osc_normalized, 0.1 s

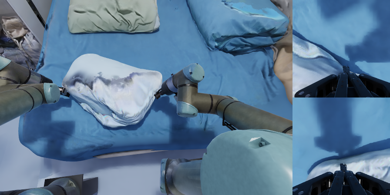R 435 -173 63, 22 30 -93, -61 79 11, 0. L 479 319 54, 7 -39 -92, 33 88 -34, 0. Camera 84 -18 759, 43 -12 -89, -12 -99 7

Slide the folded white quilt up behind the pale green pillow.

[0.006, 0.005, -0.001, -0.006, 0.001, -0.013, 0.99, 0.038, 0.000, -0.002, 0.005, -0.009, -0.012, 1.00]
